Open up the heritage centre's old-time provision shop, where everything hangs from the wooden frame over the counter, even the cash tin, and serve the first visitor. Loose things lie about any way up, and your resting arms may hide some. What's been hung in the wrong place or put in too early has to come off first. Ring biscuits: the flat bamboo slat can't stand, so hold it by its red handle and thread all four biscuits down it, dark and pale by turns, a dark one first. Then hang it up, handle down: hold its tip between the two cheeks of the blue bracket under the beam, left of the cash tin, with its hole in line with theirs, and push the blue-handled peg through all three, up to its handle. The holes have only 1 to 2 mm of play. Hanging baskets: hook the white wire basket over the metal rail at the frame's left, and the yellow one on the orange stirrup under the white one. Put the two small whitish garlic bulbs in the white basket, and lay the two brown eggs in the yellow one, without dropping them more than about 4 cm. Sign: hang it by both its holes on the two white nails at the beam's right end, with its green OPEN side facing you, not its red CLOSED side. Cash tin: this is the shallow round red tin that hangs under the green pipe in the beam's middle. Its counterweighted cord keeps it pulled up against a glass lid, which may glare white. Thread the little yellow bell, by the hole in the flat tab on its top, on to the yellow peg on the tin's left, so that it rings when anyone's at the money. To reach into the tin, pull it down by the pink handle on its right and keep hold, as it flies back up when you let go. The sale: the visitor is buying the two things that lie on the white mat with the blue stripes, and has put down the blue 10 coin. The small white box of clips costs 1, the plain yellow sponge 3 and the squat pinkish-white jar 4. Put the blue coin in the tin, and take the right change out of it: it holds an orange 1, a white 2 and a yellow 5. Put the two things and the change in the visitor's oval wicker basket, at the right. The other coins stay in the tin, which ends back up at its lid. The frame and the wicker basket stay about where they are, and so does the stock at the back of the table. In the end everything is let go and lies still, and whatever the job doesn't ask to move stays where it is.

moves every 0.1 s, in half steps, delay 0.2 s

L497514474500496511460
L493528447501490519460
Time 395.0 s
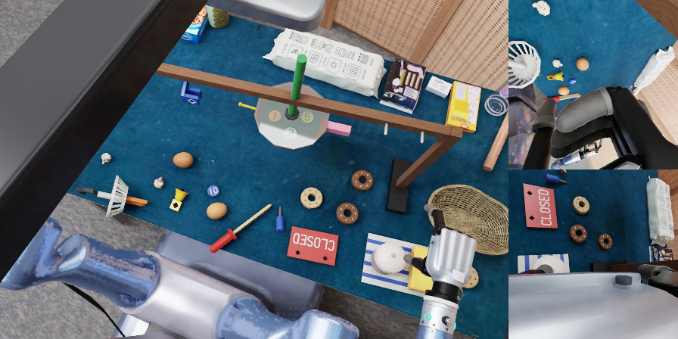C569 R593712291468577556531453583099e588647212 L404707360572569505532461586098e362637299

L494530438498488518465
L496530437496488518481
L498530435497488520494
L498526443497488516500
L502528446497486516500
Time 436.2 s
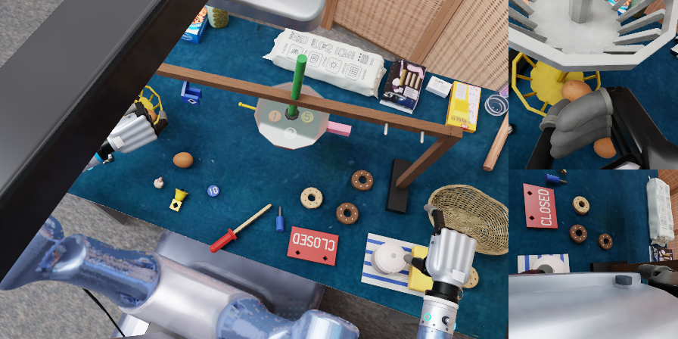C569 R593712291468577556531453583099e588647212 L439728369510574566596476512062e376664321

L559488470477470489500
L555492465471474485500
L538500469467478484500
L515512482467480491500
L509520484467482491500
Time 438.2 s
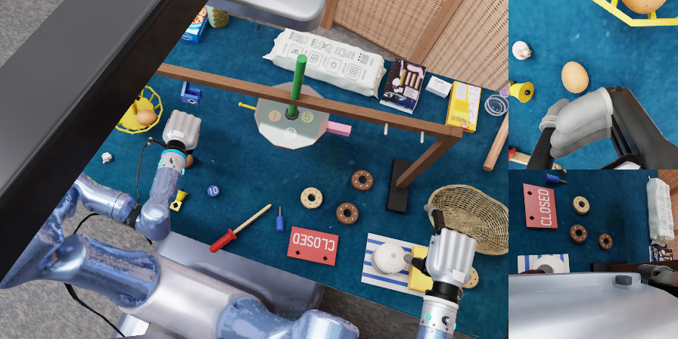C569 R593712291468577556531453583099e588647212 L462748360510599502524496597063e407701315

L491510493497482497500
L491510493498484494500
L491510493498486494500e516500503
L490510491497486497500e517498506
L491506493499486498500
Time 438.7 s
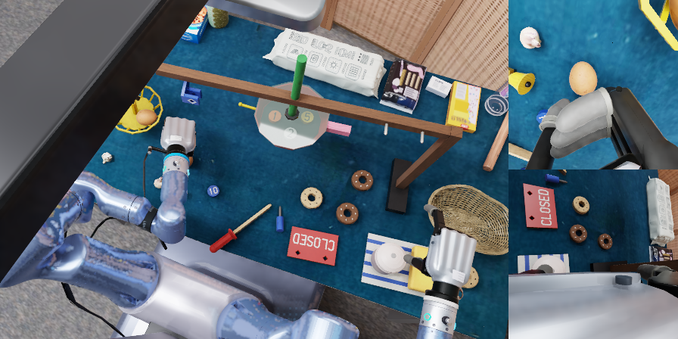C569 R593712291468577556531453583099e588647212 L461751358515599501506498600063e414703313

L494506494499490496500
L497502497
L497502499
hold
hold
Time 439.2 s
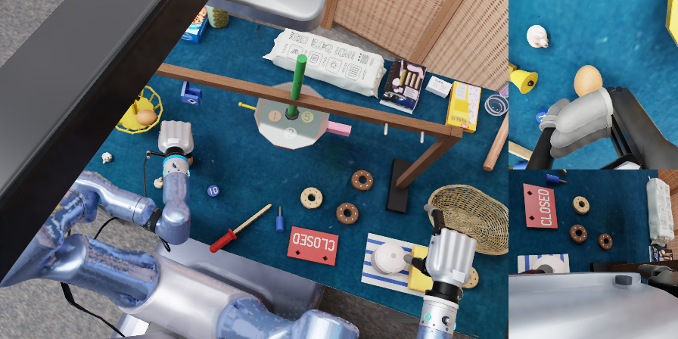C569 R593712291468577556531453583099e588647212 L459752357518598501499499600064e417704313

L495518498
L492530496
L494532494
L496518495
L496516495e509494512
L499516496e509492514
L494512500
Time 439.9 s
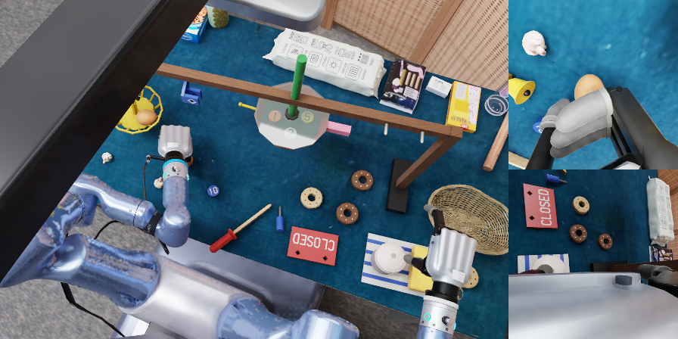C569 R593712291468577556531453583099e588647212 L458758356518598500498500600064e416704312

L496512499
L495516498
L497516497
L499514496e510494509
L499508498500500500460e510494511
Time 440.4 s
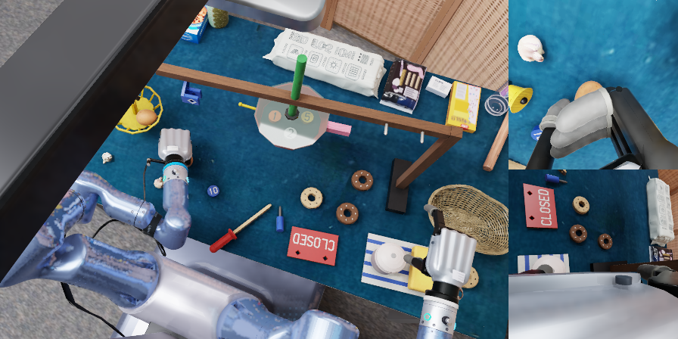C569 R593712291468577556531453583099e588647212 L457761355518598501498500600064e416704313

L497500503501500504460
L497498503501500502460
L498498501500500500466
L500498500500500500466
L500500500500500500466
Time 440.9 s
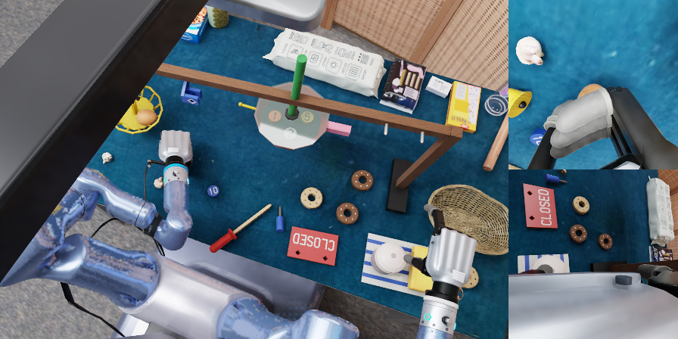C569 R593712291468577556531453583099e588647212 L457763355517598500498500600039e417703314

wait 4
L490456512501500497490
L480410527502500495490
L475412518507502478490
L477438496508508463490
L465458479506510464490
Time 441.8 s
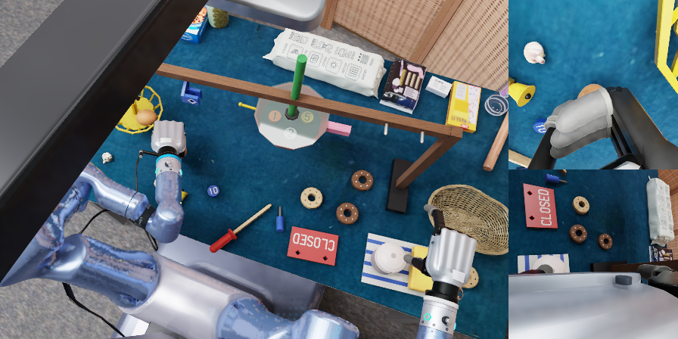C569 R593712291468577556531453583099e588647212 L454752359521598502498498600039e411699318

L465458479507510466490
L453464477507508466490
L444464476507504466490e383446449
L431478474506498476490e405452443
L430486479506494483490
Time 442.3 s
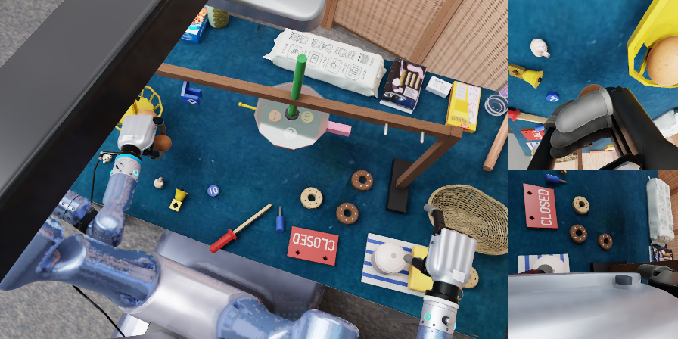C569 R593712291468577556531453583099e588647212 L447739357551585509502489599039e388690316

L427492482505494485490
L453496487502496493490
L450500493505490502490
L442490500510484498490
L423492500509480501490
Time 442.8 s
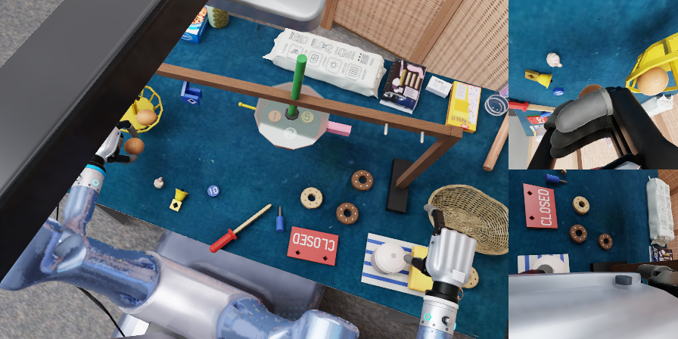C569 R593712291468577556531453583099e588647212 L430734353565574516495483598039e370679304

L449494501507486502490
L456488514508484504490
L451476529510480505490
L445472535513478506490
L469472550505482502490
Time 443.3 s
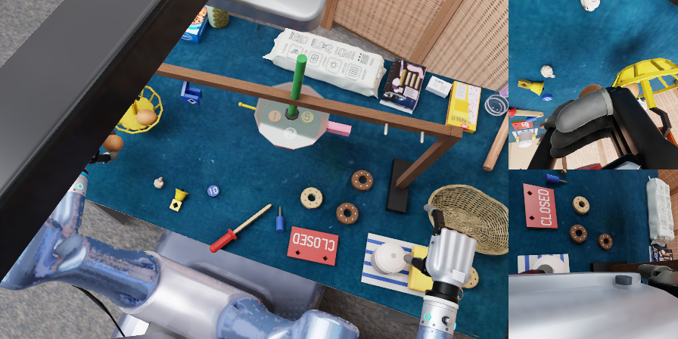C569 R593712291468577556531453583099e588647212 L416732354561573531481476595039e367678299

L487474562498484501490e504492522
L505464573499488496490e507488531
L505476549501494496490
L516484550496498495490
L522498560483496495490
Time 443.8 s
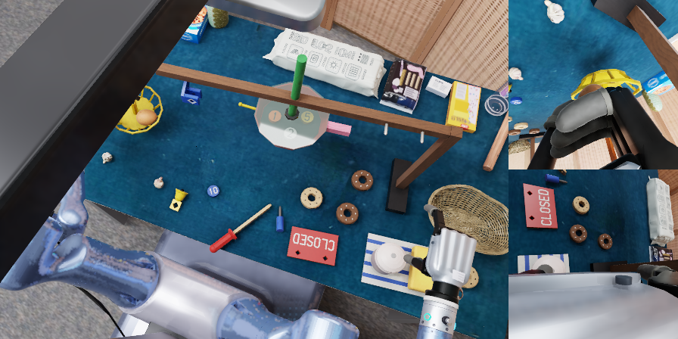C569 R593712291468577556531453583099e588647212 L410726367554574540468475591039e368676303

L530486572486496492490
L526482554494498494490
L517504530497500497490
L513524512
L512532504
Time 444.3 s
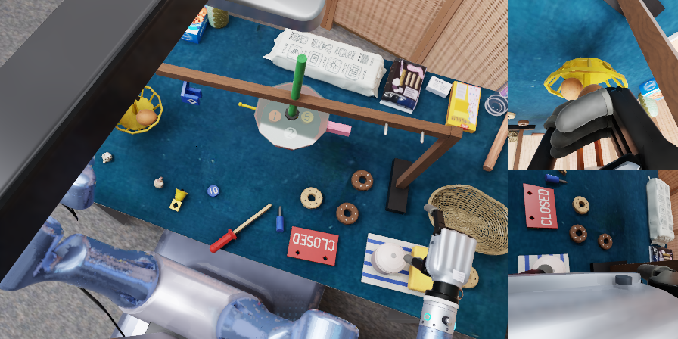C569 R593712291468577556531453583099e588647212 L414726379555576533464486592039e372672312

L510520503498498501490
L507516502
L505514502
L504514501
L504514501
